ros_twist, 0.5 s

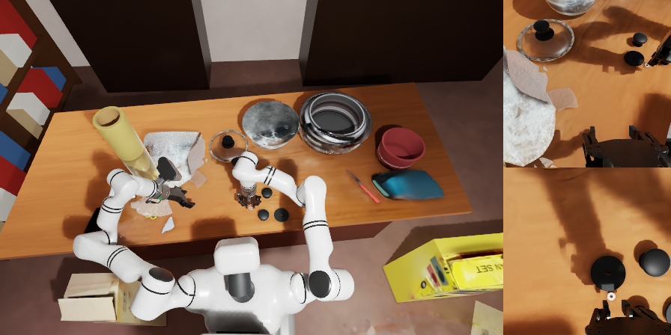R 345 -23 41, 0 -1 -100, -1 -100 1, 25. L 359 221 102, 24 -35 -90, -82 -58 0, 61. Camera -109 -41 1102, 51 1 -86, -3 -100 -2

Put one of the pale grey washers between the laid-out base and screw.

right_twist: {linear: {x: 0.005, y: -0.006, z: -0.033}, angular: {x: 0.00, y: 0.00, z: 0.00}}
right_gripper: {position: 0.025}
left_twist: {linear: {x: 0.000, y: 0.000, z: 0.000}, angular: {x: 0.00, y: 0.00, z: 0.00}}
left_gripper: {position: 0.062}
